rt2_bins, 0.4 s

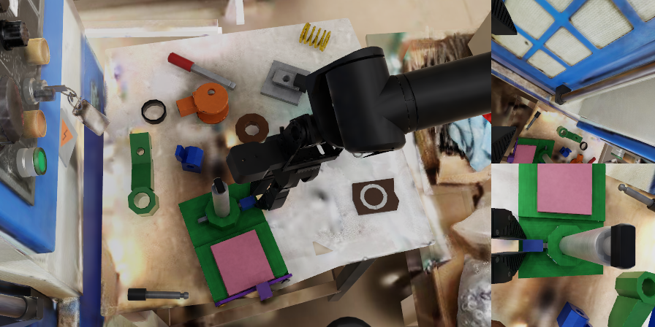R 385 -221 40, 13 29 -95, 92 -39 0, 16. L 265 234 528, 54 -9 -84, -16 -99 0, 108. Camera 169 35 1039, 26 -26 -93, -71 -71 0

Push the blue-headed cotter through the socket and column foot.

0 129 131 128 128 128 128 249 128 128 128 128 128 128 0
